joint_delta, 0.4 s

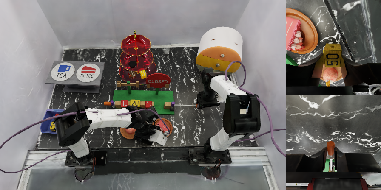R joints 2 91 58 -58 10 94, 261 -294 48, -2 -18 -98, -100 4 1, 20. L joints -66 95 56 -36 18 48, 96 9 25, -19 -34 -92, -89 46 1, 42. Camera -189 3 940, 51 1 -86, -1 -100 -2

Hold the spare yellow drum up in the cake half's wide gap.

R500500500500500500488 L486433572377490470489
